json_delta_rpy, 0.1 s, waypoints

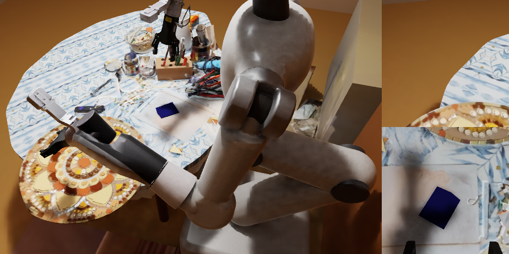R 338 -181 257, 14 41 -90, 95 -32 0, 69. L 563 227 184, 79 -11 -60, -14 -99 -1, 69. Camera 15 655 924, 17 -62 -77, -97 -26 0

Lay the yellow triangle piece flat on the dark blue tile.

{"right": {"position": {"x": -5.7, "y": 16.6, "z": -17.2}, "rotation": {"roll": -2.1, "pitch": 0.4, "yaw": 9.3}, "grip": 0.66}}
